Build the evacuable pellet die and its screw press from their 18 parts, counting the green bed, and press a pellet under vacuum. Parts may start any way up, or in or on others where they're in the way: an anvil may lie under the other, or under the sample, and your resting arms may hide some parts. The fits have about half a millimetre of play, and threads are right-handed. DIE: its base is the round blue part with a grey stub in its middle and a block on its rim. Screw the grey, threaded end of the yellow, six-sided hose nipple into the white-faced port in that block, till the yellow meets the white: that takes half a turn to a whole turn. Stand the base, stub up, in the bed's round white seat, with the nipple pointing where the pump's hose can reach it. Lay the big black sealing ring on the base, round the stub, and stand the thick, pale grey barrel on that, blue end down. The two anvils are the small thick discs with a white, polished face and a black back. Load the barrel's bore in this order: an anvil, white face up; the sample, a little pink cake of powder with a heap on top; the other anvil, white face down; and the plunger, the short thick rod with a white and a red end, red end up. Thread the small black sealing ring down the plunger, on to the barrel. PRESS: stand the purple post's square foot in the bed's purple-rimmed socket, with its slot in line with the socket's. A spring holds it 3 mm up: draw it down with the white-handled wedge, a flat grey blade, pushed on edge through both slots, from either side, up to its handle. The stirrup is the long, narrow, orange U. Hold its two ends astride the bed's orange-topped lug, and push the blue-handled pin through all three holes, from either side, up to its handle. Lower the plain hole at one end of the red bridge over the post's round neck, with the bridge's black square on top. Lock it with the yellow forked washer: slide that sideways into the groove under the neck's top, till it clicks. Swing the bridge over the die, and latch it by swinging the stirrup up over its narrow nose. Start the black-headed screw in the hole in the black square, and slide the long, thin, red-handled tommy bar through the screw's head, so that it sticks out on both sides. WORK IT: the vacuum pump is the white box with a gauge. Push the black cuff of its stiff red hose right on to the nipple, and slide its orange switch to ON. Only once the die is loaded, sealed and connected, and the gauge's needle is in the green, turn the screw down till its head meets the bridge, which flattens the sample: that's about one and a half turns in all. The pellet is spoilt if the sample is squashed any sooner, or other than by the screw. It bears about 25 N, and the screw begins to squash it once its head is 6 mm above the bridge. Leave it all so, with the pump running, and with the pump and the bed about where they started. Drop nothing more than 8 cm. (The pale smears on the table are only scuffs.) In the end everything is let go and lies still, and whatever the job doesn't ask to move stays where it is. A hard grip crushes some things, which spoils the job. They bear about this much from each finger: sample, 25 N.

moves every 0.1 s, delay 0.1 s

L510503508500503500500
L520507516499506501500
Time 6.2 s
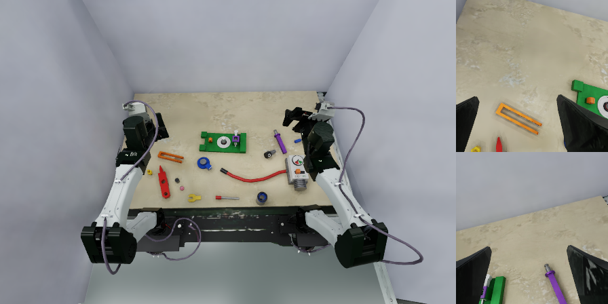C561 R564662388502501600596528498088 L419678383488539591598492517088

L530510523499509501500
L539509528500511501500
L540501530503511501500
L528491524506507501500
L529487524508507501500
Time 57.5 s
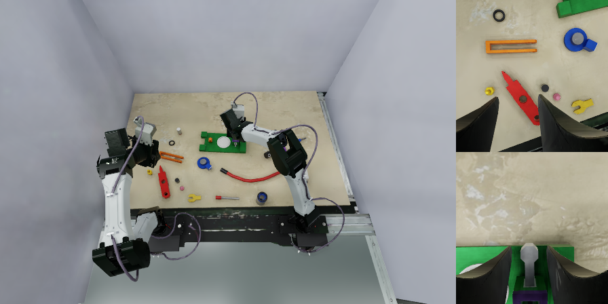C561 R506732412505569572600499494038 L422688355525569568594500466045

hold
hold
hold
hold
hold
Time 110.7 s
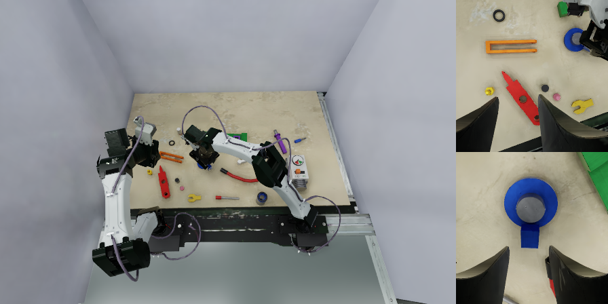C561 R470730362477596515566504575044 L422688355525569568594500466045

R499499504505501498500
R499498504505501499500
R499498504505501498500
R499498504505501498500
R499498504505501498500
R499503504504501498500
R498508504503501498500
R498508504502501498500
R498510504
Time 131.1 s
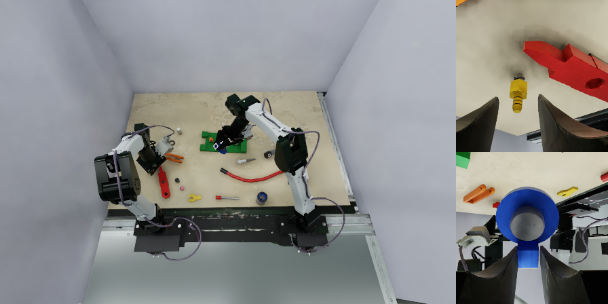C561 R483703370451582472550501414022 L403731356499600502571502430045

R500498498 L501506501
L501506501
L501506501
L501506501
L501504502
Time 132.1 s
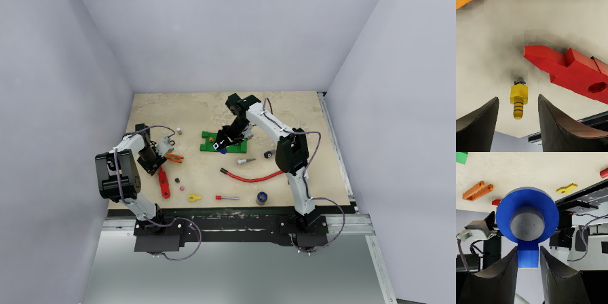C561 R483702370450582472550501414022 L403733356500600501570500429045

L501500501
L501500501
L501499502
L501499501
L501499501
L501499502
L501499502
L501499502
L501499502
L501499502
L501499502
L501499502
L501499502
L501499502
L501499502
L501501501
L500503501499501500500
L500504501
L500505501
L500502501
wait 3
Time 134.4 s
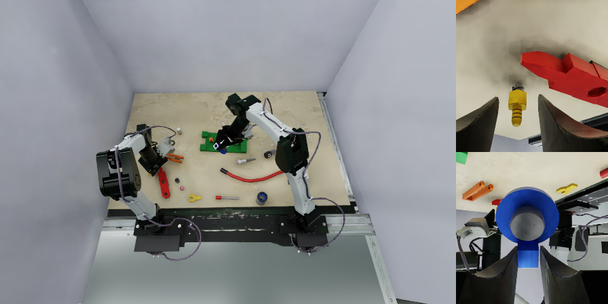C561 R483702370450582472550501414022 L403735356500600500570499428045

hold
L499500500500500500463
L499500500500500500463
L499500500500500500475
L499500500500500500491
L499500500500500500490
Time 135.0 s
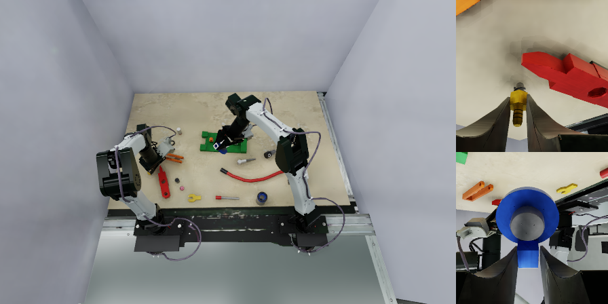C561 R483702370450582472550501414022 L403735357500600500570500428018

L499500500500500500491
hold
hold
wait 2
L499487500504499501490
R500500499 L499474501508499502490
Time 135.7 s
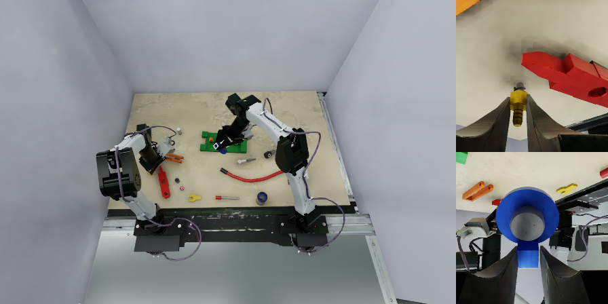C561 R483702370450582472550501414022 L403735357500600500570500428018

L506463501508493500490
L514455500508486497490
L522461498502479493490
L530471496497475490490
L535478492493473487490
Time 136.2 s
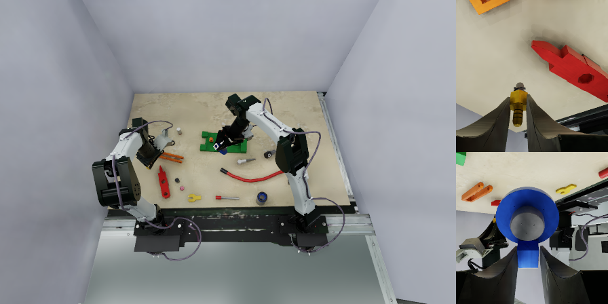C561 R484702370450582472550501414022 L406722360502599510578505437018

L537481491492471486490
L537483491490470485490
L538483491490470485490
L538483492490470485490
L539482493490470485490
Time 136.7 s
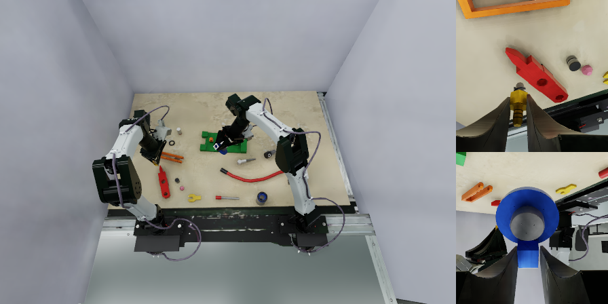C561 R484702370450582472550500413022 L417715360515599507593489464018

L539482494490470485490
L538481495490470485490
L538481495490470485490
L538480496490470485490
L539479497491470485490
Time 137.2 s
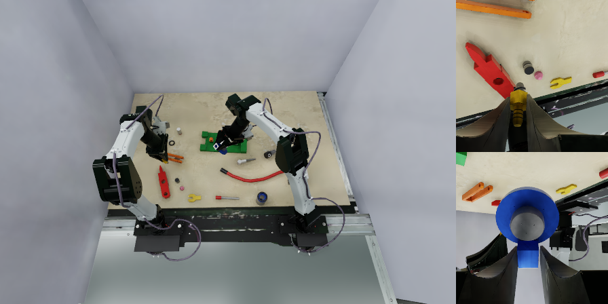C561 R483702370450582472550501413022 L429709360528596506596472496018

L539478498491470485490
L539476499492470485490
L538473500493470485490
L538470501495470485490
L538470501496470484490
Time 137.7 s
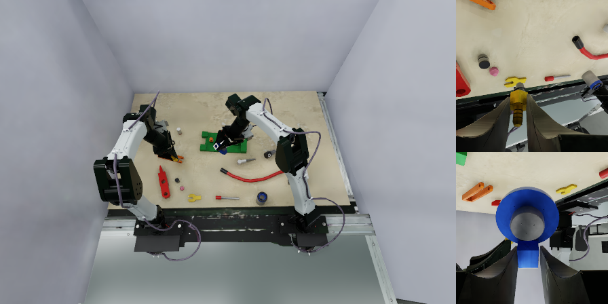C561 R483702370450582472550501413022 L440704360540591507587460530018

L538471501495470484490
L538475501494470484490
L537478501493470484490
L537479502493470484490
L535478503493470484490
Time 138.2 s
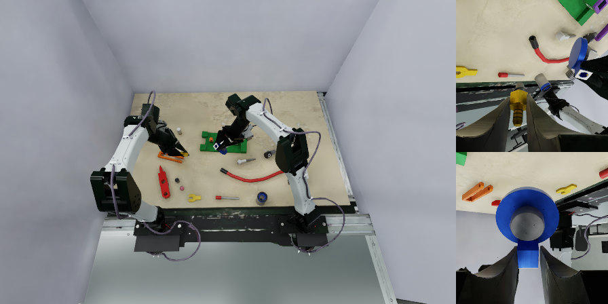C561 R483702370450582472550501413022 L452696361549586518566451557018

L535477504494470484490
L534478505494470484490
L534478505494469484490
L532479507494470484490
L529480509494471485490
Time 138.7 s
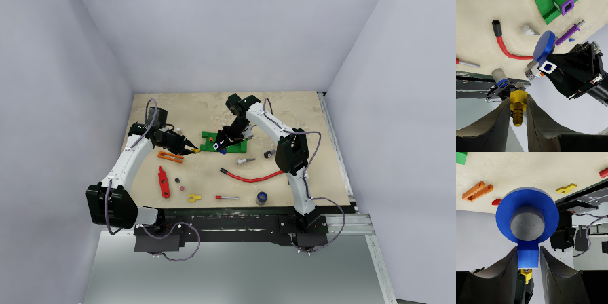C561 R483702370450582472550501413022 L465689361555579528537447577018

L524488512495474488490
L521495514495477491490
L513499513497483494490
L509503513498488496490
L506506513499491498490
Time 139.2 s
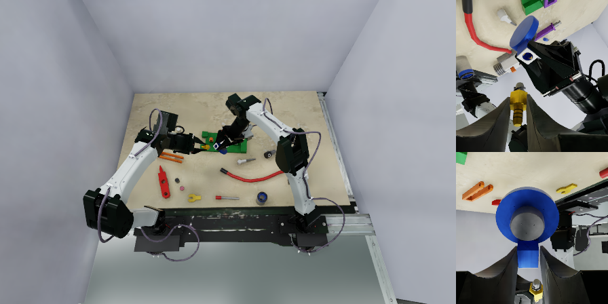C561 R483702370450582472550501413022 L473686363557575534515450585018

L506509510499494499490
L506512508498495500490
L506513508498496500490
L504512507499497500490
L504511506
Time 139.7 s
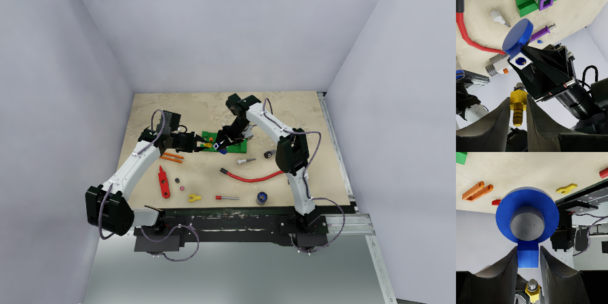C561 R483702370450582472550501413022 L475688365557575534512452587018

L504511505
L504509505
L504509505
L503508504
L502507503500497500490
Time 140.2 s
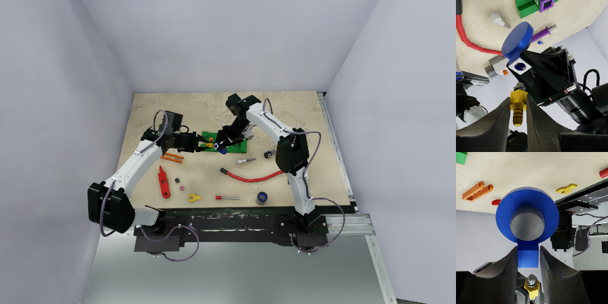C561 R483702370450582472550501413022 L476689366557575534512452587018

L501507503499497501490
L501506503499497501490
L501506503
L500505502
L500504502
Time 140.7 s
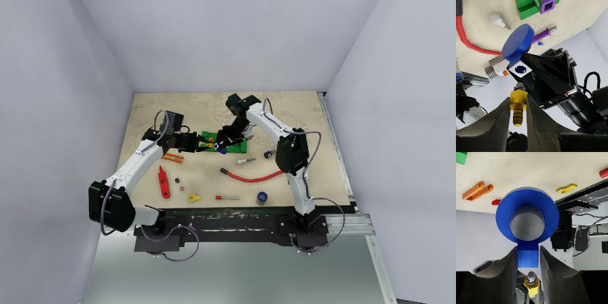C561 R483702370450582472550501413022 L476690366557576533512453587018

L500503502
L500503502
L500504502
L500504502
L500504502
L500504502
L500504502
L501503502
L501503501
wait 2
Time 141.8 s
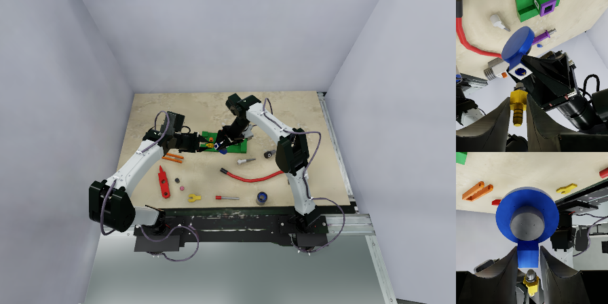C561 R483702370450582472550501413022 L476691366555576534511453588018

hold
hold
L501503502
L502504503499500500490
L502504503
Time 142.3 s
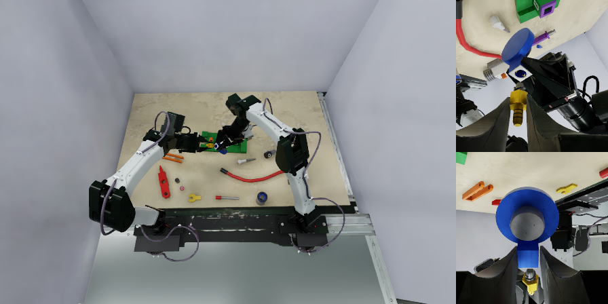C561 R483702370450582472550501413022 L477691367555576534510453588018

L502505503
L502504503498500500490
L502504503
L502504503
L502502502
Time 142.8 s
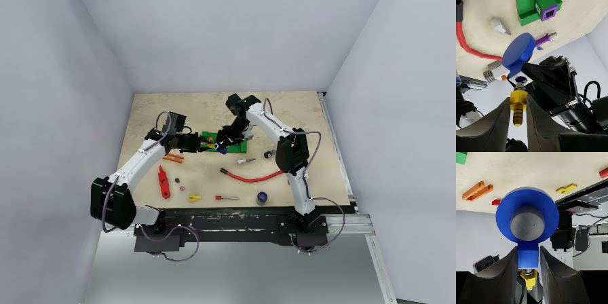C561 R483702370450582472550501413022 L477694368555577533510455589018

L502500502
hold
hold
hold
L503502502
L504504503499500500490
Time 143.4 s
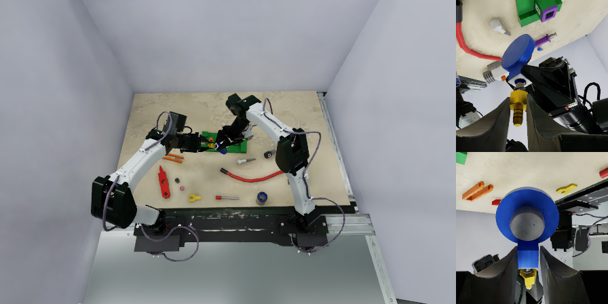C561 R483702370450582472550501413022 L477694368555577533510455589018

L504503502
L503503503
L503502503499500499490
L503503503
L504504502
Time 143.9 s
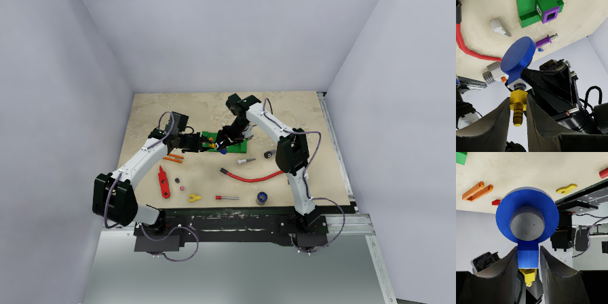C561 R484702370450582472550501413022 L479695369555577532510456589018

L503503501
L503504501
L502504500
L502504500
L501504499
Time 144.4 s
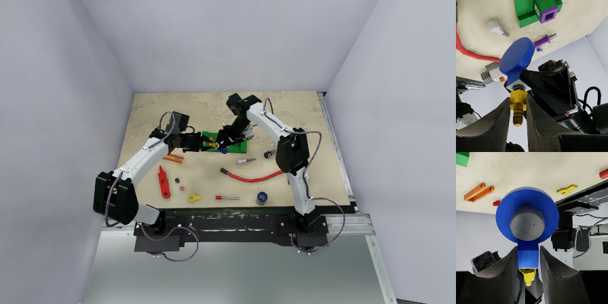C561 R484702370450582473550501413022 L480696369556577532510456589018

L501504499
L501503499
L501504499
L501503499
L501504499
L501504499
L501504499
L501504499
L501503499
L501504499
L501503499
L501503499
L501503499
L501503499
L501503499
L501503499
L500502500
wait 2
L500502501505506502490
L500502503510512505490
L501501503515518507490
L500500503517522509490
R498498499 L500499503518524511490
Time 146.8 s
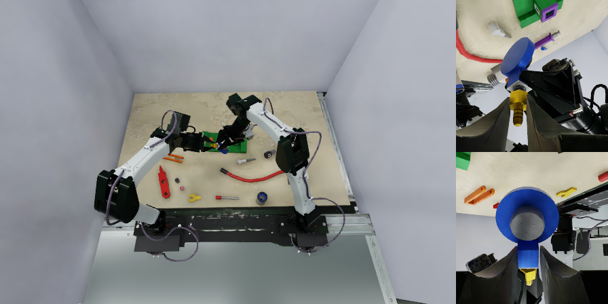C561 R485703370452584473549501413022 L480697370556576532521449583018

R497497499499499503490 L499498503519525511490
R497497499499499503490 L499498503519525512490
R496497499499499503490 L499498502519525512490
R496497499499499503490 L499498502519525512490
R496497499499499503490 L499498502519525512490
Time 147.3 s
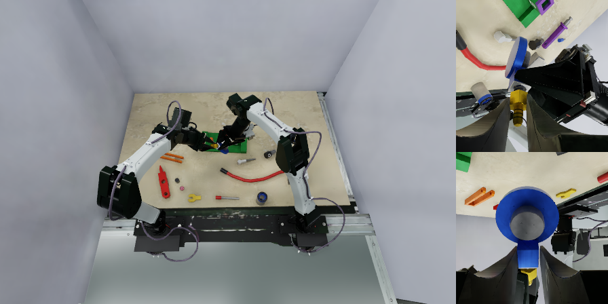C561 R485703371452584473549501413022 L481696371557576532547438562018

R496497499499499503490 L499498502519525513490
R496496499499499503490 L500498502520525513490
R496497499499499503490 L500498502520525513490
R496497499499499503490 L500498501520526513490
R496497499499499503490 L501498501520526513490
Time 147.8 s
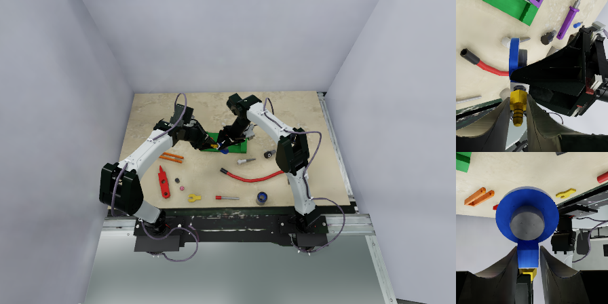C561 R485703371452584473549500413022 L481696371557575532568434534018

R496497499499499503490 L501499501520525513490
R496497499499499503490 L500499501520525513490
R496497499499499503490 L500499501520525513490
R496497500499499503490 L500499502520525513490
R496497500499499503490 L500499502520525513490
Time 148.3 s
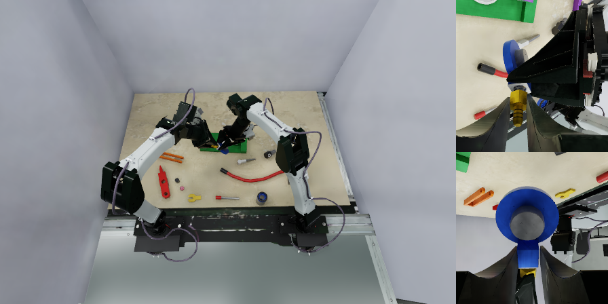C561 R485703370453584473550500413022 L482695371557575532580440499018

R496497500499499503490 L500499502519525514490
R496496500499499503490 L499499502519525514490
R496496500499500503490 L499499502520525513490
R496496500499500503490 L499499502520525513490
R496496500499500503490 L499499502520525513490
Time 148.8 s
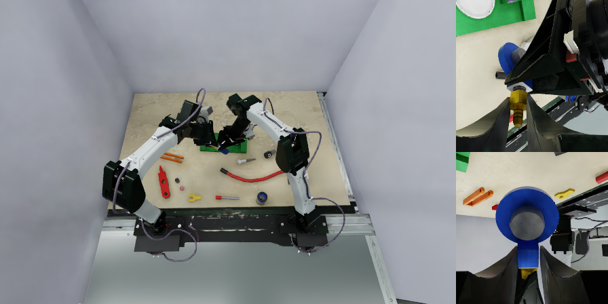C561 R485703370453584473550500413022 L483695371557576532581453466018

R496496500499500503490 L499499502520525513490
R496496500499500503490 L499499501520525513490
R496496500 L499499502520525513490
R496495500 L499498502520525513490
R496495500 L499497501520525513490
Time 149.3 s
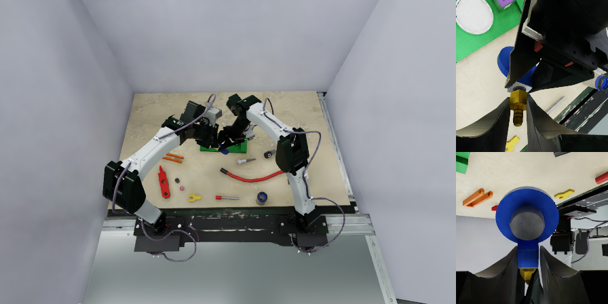C561 R485704370453584472550499413022 L483696370556576531572473437018

R496494500499500503490 L499497501521525512490
R496493500500500503490 L499496501521525512490
R496493500500500503490 L499496501521525512490
R496493500500500503490 L499496500521525512490
R496493500 L499497500521525511490
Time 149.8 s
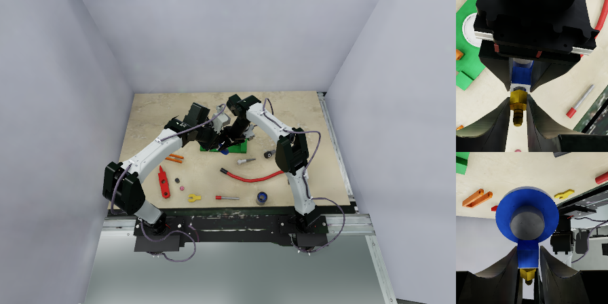C561 R485704370453584472550499413022 L484696370555577531554496416018

R497493500 L499497500520525511490
R497494500 L499498501520525511490
R497494501 L500498501520525511490
R498495501 L500498500520525511490
R498495501 L500498501521525510490
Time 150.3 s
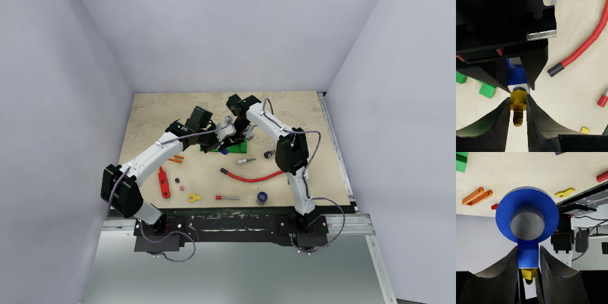C561 R485704370452583472550499413022 L484696369555577532528519406018

R498495501 L500499500520525510490
R498495501 L500499500520525510490
R498495501 L500499500520525511490
R498495501 L499499501520526511490
R498495501 L499499501520526511490
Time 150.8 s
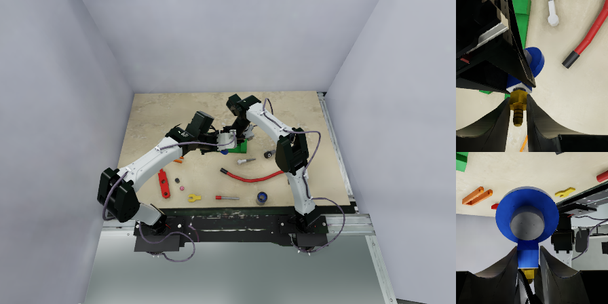C561 R485703370452583472550500413022 L484696368555577533498541409018

R498495501 L499500500519526511490
R499496500 L500500500519525511490
R499496500 L500501499519525511490
R499496499 L500501500519525511490
R499496499 L500501500519526511490
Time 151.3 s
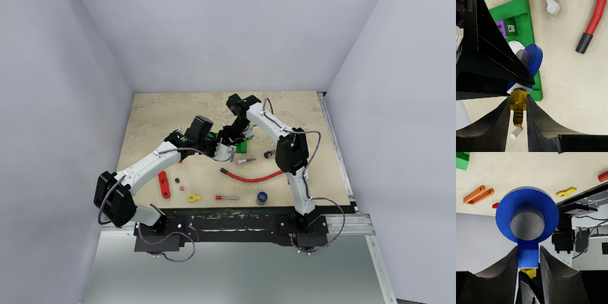C561 R484703371451583472550501413022 L484696368555576534469556423018

R499496499 L500501500519526511490
R499496499 L500501499519526511490
R500497499 L500501499519526511490
R500497498 L500501499519525511490
R500497498 L500502499518525511490
